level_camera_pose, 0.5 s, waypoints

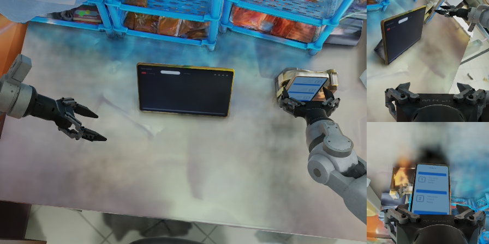R 318 1011 400, 1 59 81, -100 0 1, 102. L -192 930 266, 78 61 -14, 35 -61 -71, 101. Camera 1119, 0 96 29, 100 0 0
R580753350501559581400500501102 L452732317578561486535439429101

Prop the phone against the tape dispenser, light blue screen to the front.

R579743336501558581400501501102 L452732317578561486535439429102
